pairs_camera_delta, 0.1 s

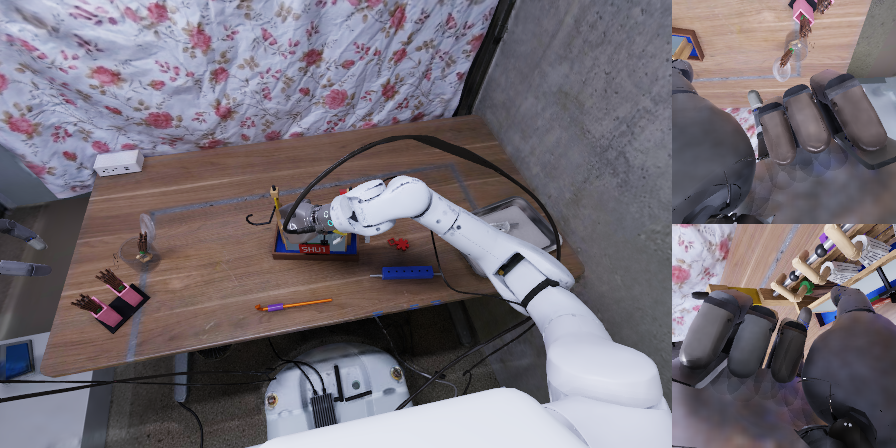R -76 3 845, 3 -16 99, 100 4 -2, 27, tips -45 -137 236, -45 -175 240, -20 -140 138, -1 -141 133, 16 -150 128. L -457 59 510, 37 53 76, -66 -42 62, 60, tips -91 129 214, -93 203 219, -43 153 124, -25 150 119, -9 162 112. Camera 878, 0 -57 -83

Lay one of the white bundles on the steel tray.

R: position x=-7 y=-4 z=-1 rotation rx=+1.1 ry=-0.3 rz=-1.0 grip=-1 index index_x=+0 index_y=+0 index_z=+0 middle middle_x=+0 middle_y=+0 middle_z=+0 ring ring_x=+0 ring_y=+0 ring_z=+0 | L: rotation rx=-0.1 ry=+0.0 rz=+0.1 grip=-1 thumb thumb_x=+0 thumb_y=+0 thumb_z=+0 index index_x=+0 index_y=+1 index_z=+0
